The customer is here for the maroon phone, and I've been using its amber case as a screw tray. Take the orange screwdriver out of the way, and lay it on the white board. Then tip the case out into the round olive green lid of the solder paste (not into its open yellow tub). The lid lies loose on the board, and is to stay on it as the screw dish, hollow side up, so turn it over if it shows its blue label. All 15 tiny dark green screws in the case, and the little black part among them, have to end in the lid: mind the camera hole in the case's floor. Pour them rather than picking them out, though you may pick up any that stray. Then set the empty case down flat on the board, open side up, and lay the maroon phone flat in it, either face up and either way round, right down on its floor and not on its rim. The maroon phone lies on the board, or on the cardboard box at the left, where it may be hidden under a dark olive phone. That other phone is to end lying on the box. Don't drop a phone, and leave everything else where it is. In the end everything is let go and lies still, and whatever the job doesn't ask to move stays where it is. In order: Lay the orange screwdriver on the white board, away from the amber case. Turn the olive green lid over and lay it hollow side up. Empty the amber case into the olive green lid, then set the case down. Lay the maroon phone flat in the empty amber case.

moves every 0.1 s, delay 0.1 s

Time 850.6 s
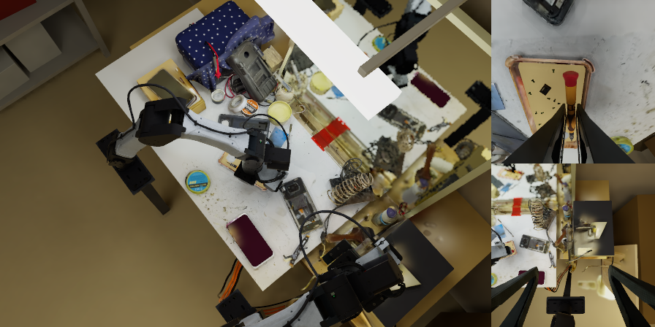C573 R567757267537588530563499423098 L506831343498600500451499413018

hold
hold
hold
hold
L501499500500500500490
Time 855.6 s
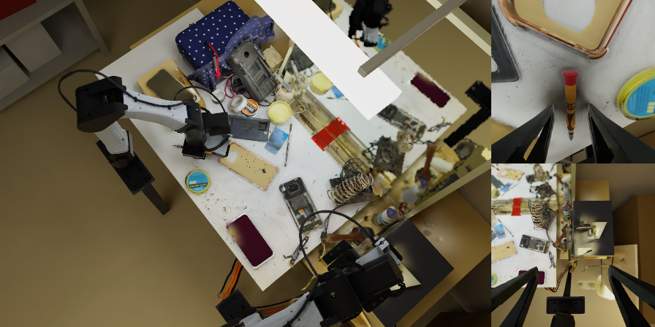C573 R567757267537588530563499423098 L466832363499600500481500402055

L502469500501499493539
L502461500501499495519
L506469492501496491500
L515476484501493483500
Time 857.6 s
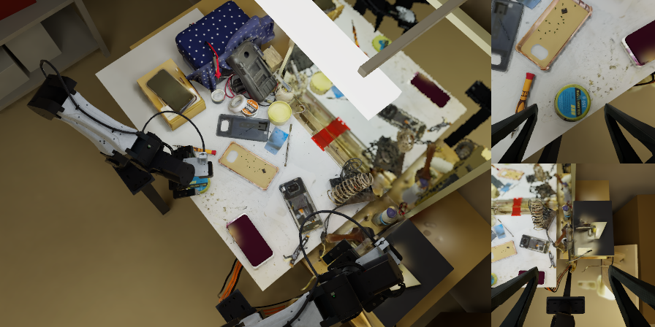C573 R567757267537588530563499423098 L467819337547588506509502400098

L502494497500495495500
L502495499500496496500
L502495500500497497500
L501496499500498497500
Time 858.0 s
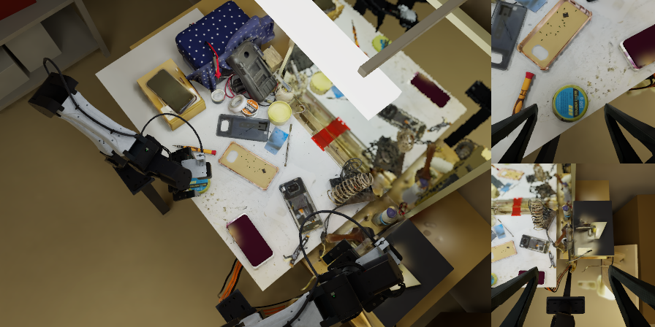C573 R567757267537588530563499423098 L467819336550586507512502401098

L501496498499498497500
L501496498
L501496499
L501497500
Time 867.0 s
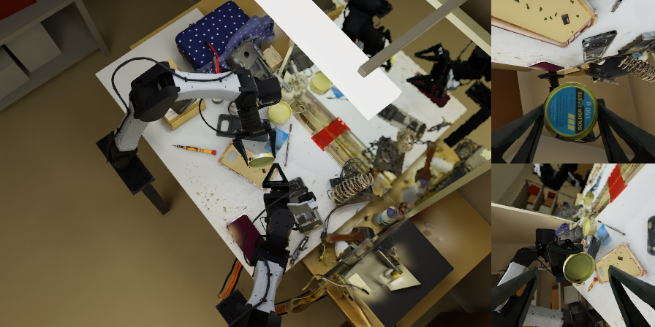C573 R524791332505524597513596476098 L513800344527545415596483521076

R494513505501502505500 L512493504492496503500
R495515503500502505500 L512493504493496502500
R495513503501502504500 L512494504493496502500
R495513504501502504500 L511494504493496502500
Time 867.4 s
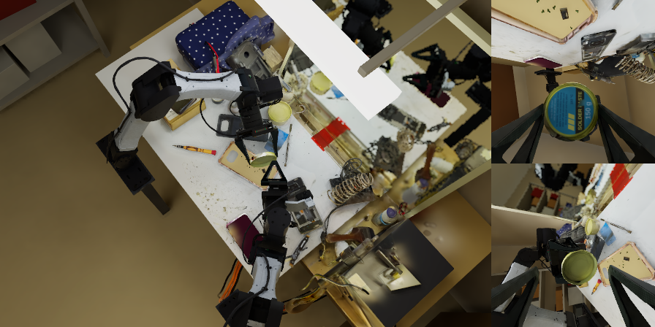C573 R523792334505520598510597480098 L515799344528542414596486524076

R495514503500502504500 L511494504493496502500
R496513501499502503500 L510495503494497501500
R498510499498502502500 L508496503495498501500
R499508497498502502500 L507497503495498501500
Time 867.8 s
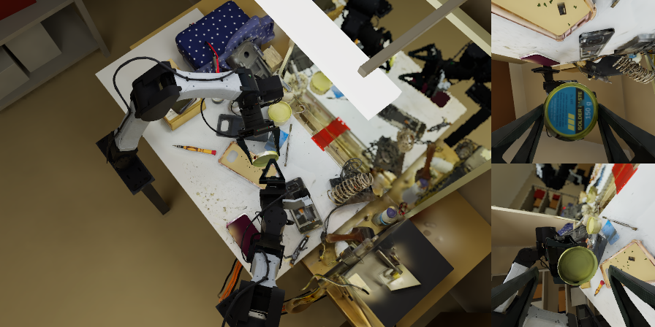C573 R521794336505518598507598482098 L516799344530540413596489527076

R499507497 L507497503496499500500
R499507497 L507497503496499500500
R498507497 L506497503497499500500
R499506498 L503497501
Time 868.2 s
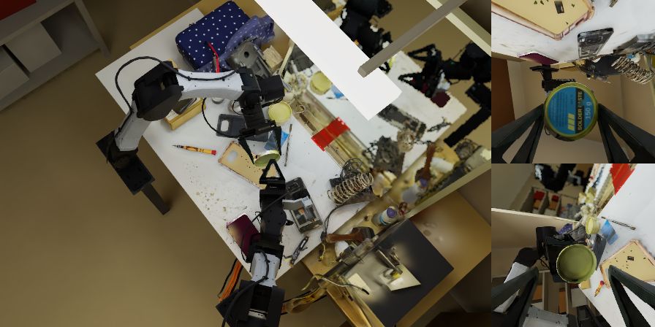C573 R521795336506518598506598481098 L517799345530538413595490528076

R499504499 L501497500
R500502500
hold
hold
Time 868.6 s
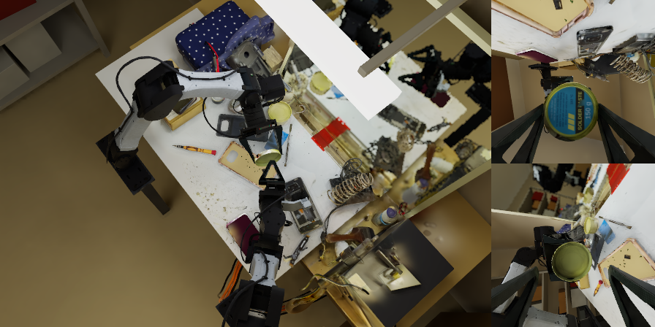C573 R521796336506519598505598480098 L518798345531537412595491529076

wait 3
R497500507
R496500513
R496499517
R498491519
R500488515503500500500
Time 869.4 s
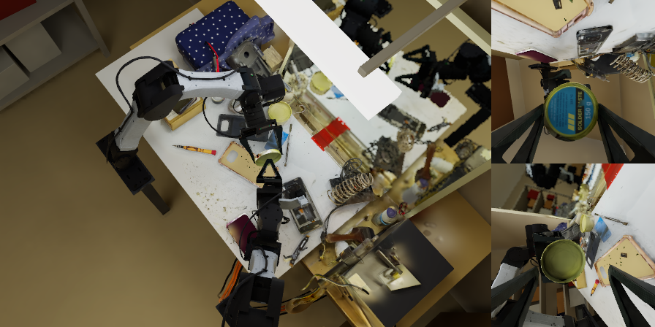C573 R519799338505522597505597477098 L518798345531537412595491529076

R501488513503500500500
R500490513503500500500
R499492514
R499492514
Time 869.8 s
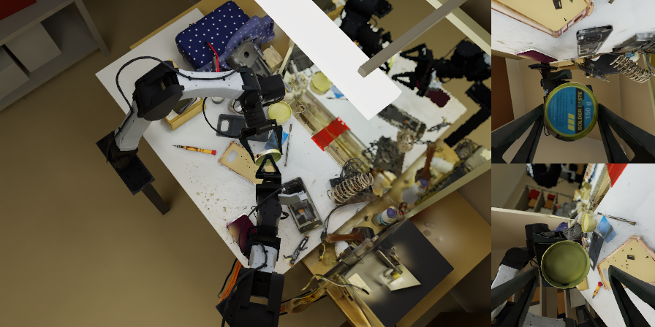C573 R519799341505522597505597478098 L518798345531537412595491529076

R499490515503501499500
R500489512504501499500
R501489510503500499500
R500489508
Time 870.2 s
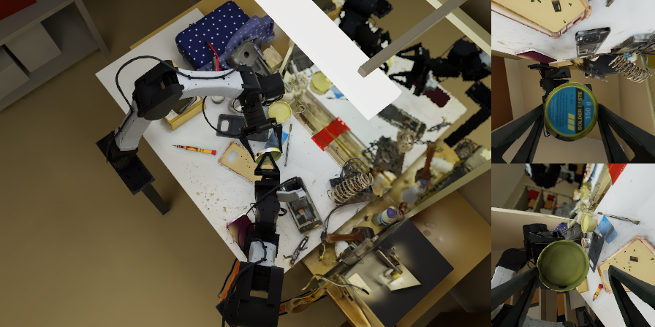C573 R518800343506522597505597478098 L518798346531537412595491530076

R500488508
R500489508
R500488508
R500489507503500500500
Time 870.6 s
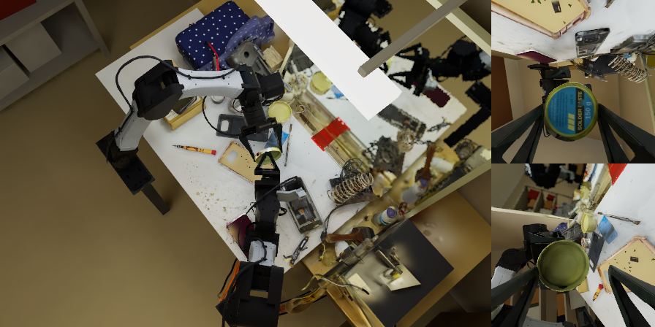C573 R518800343506522597505597477098 L518798346532537413595491530076

R500489506503500500500 L500500497
R500490505503500500500 L500501497
R500497501 L500501498
R499505496
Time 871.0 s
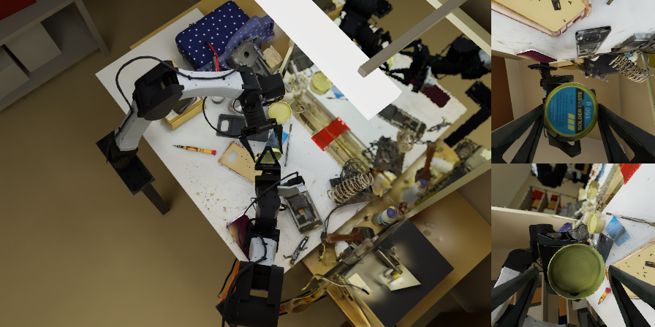C573 R519796346506519598505598481098 L518798346531537412595490530076

R499506496
R500506496
R500506496
R500506496
R500505497
R500502498
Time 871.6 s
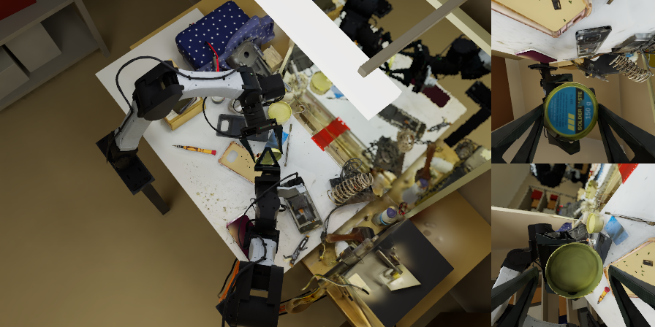C573 R518797345506519598505598480098 L518798345531537412595490529076

hold
hold
R501499500500500500494
R501499500500500500494
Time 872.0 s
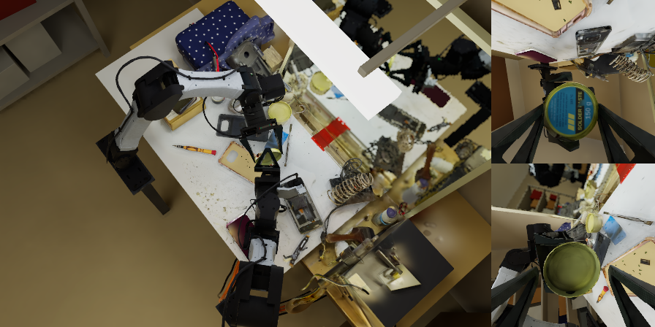C573 R518797345506520598505598480097 L518798345531537412595490529076

R501499500500500500488
R500499500500500500488
R500499500500500500488
R500499500500500500488
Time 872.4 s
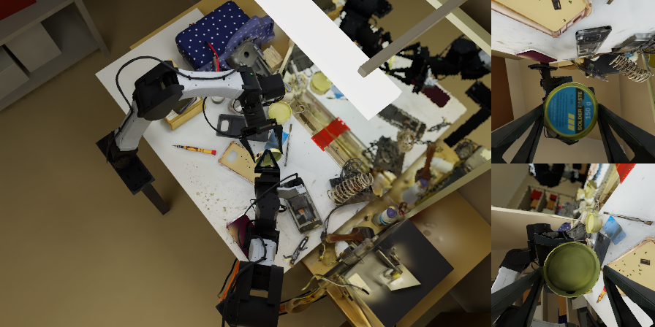C573 R518797345506520598505598480081 L518798345531537412595490529076

R500499500500500500488
R500499500500500500488
R500499500500500499488
R501499500500500499494
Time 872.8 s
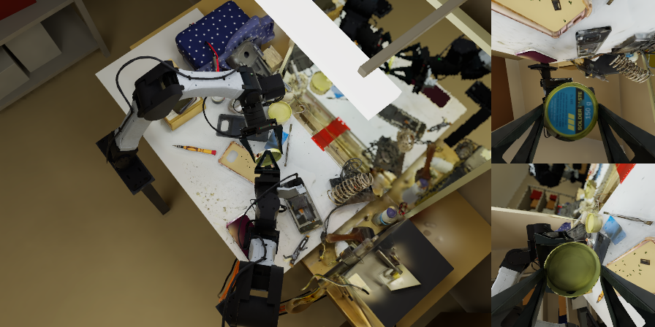C573 R518797345506520598505598480075 L518798346531537412595490529076

R501499500500500499494
R500499500500500499494
R500499500501500499504
hold
